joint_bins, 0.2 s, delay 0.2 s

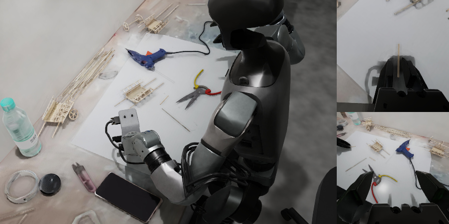R joints 9 -38 -67 -50 15 74 84, 176 -268 184, 73 36 -58, 42 -91 -3, 82. L joints -28 50 -21 -16 -27 52 -30, 285 112 14, 40 -52 -75, -79 -61 0, 17. Camera -66 621 847, 27 -60 -76, -91 -42 1

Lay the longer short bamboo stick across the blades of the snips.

128 128 128 128 128 128 128 255 129 127 127 129 129 126 128 37
